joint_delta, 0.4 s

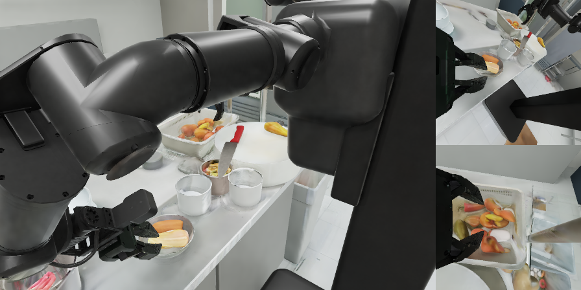R joints -37 -29 29 -70 -123 -3 -68, 614 -319 117, 40 -4 -92, -90 -20 -38, 78. L joints -17 95 -64 -86 -13 -60 -11, 203 360 145, 4 -69 -72, -80 41 -44, 20. Camera -227 663 685, 54 -69 -48, -79 -61 -1

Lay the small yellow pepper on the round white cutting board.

R481504497557481543542501 L500500500500500500500501
